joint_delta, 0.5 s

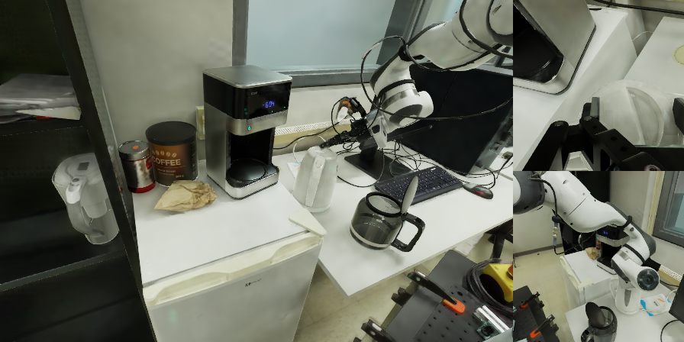R joints -20 37 -12 -104 82 124 76, 667 -214 244, 61 51 -61, 38 -86 -34, 70. Camera 159 496 658, 65 -52 -55, -59 -81 7

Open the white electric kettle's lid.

R484486484529453395626500
